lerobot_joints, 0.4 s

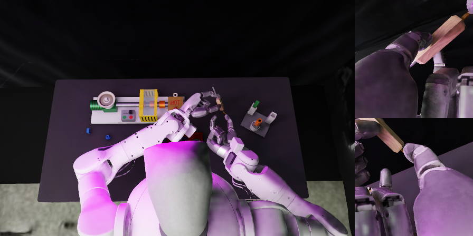R joints -4 -54 64 129 83 -8 17, 410 -169 210, 97 -2 23, -11 -91 41, 33, tips -51 -72 201, -48 -114 200, -28 -77 98, -6 -78 91, 12 -85 82. L joints 57 -23 16 91 -51 -22 -7, 453 -165 249, -7 -100 -5, 94 -4 -34, 9, tips -42 89 191, -44 110 194, -26 79 99, -6 81 93, 13 86 83. Camera 22 17 1262, 35 -1 -94, -3 -100 0
{"right_j1.pos": -3.7, "right_j2.pos": -53.5, "right_j3.pos": 63.8, "right_j4.pos": 129.3, "right_j5.pos": 83.1, "right_j6.pos": -7.8, "right_j7.pos": 17.1, "right_grip.pos": 35, "right_thumb_x.pos": -50.9, "right_thumb_y.pos": -72.2, "right_thumb_z.pos": 200.8, "right_index_x.pos": -47.5, "right_index_y.pos": -113.6, "right_index_z.pos": 199.5, "right_middle_x.pos": -28.0, "right_middle_y.pos": -77.2, "right_middle_z.pos": 97.9, "right_ring_x.pos": -6.4, "right_ring_y.pos": -77.6, "right_ring_z.pos": 91.5, "right_little_x.pos": 12.4, "right_little_y.pos": -84.5, "right_little_z.pos": 81.8, "left_j1.pos": 57.0, "left_j2.pos": -22.9, "left_j3.pos": 16.0, "left_j4.pos": 90.7, "left_j5.pos": -51.0, "left_j6.pos": -21.7, "left_j7.pos": -7.2, "left_grip.pos": 9, "left_thumb_x.pos": -41.5, "left_thumb_y.pos": 88.9, "left_thumb_z.pos": 190.9, "left_index_x.pos": -44.5, "left_index_y.pos": 109.5, "left_index_z.pos": 193.9, "left_middle_x.pos": -26.3, "left_middle_y.pos": 79.2, "left_middle_z.pos": 98.8, "left_ring_x.pos": -6.1, "left_ring_y.pos": 81.5, "left_ring_z.pos": 93.2, "left_little_x.pos": 12.9, "left_little_y.pos": 86.5, "left_little_z.pos": 83.0}

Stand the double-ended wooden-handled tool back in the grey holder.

{"right_j1.pos": -1.4, "right_j2.pos": -52.6, "right_j3.pos": 64.2, "right_j4.pos": 128.4, "right_j5.pos": 84.9, "right_j6.pos": -9.7, "right_j7.pos": 18.4, "right_grip.pos": 37, "right_thumb_x.pos": -50.8, "right_thumb_y.pos": -72.4, "right_thumb_z.pos": 200.7, "right_index_x.pos": -47.4, "right_index_y.pos": -113.2, "right_index_z.pos": 199.4, "right_middle_x.pos": -28.0, "right_middle_y.pos": -77.2, "right_middle_z.pos": 97.9, "right_ring_x.pos": -6.4, "right_ring_y.pos": -77.6, "right_ring_z.pos": 91.5, "right_little_x.pos": 12.4, "right_little_y.pos": -84.6, "right_little_z.pos": 81.7, "left_j1.pos": 57.0, "left_j2.pos": -22.9, "left_j3.pos": 16.0, "left_j4.pos": 90.7, "left_j5.pos": -51.0, "left_j6.pos": -21.7, "left_j7.pos": -7.2, "left_grip.pos": 0, "left_thumb_x.pos": -41.8, "left_thumb_y.pos": 88.5, "left_thumb_z.pos": 191.1, "left_index_x.pos": -44.2, "left_index_y.pos": 108.8, "left_index_z.pos": 193.6, "left_middle_x.pos": -26.2, "left_middle_y.pos": 79.1, "left_middle_z.pos": 99.0, "left_ring_x.pos": -6.0, "left_ring_y.pos": 81.4, "left_ring_z.pos": 93.3, "left_little_x.pos": 12.8, "left_little_y.pos": 86.6, "left_little_z.pos": 83.0}
